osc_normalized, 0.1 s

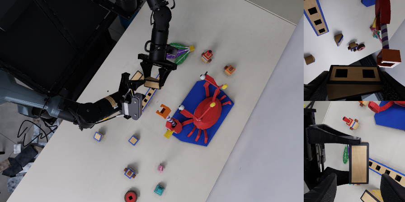R 313 -49 229, 26 78 -57, 38 -63 -68, 51. L 327 16 195, 35 -72 -60, 88 4 47, 63. Camera 453 -195 964, -12 18 -98, 84 55 0

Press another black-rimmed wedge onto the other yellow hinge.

[0.001, 0.004, -0.005, 0.022, -0.004, -0.001, -0.03, 0.000, 0.000, 0.000, 0.000, 0.000, 0.000, 0.55]
